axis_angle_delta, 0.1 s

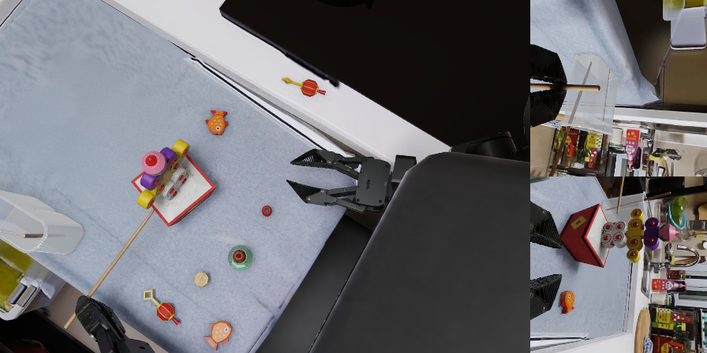R 239 -160 125, 91 33 -26, 34 -94 0, 32. L 412 215 121, 92 -19 -34, 35 -1 94, 5. Camera 176 27 926, 12 -19 -97, -84 -55 0

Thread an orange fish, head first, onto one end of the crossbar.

right position: 0.0 0.0 0.0; gripper: 3.2
left position: 0.0 -0.4 0.0; rotation: 0.24 -0.72 0.65 0.1; gripper: 0.0
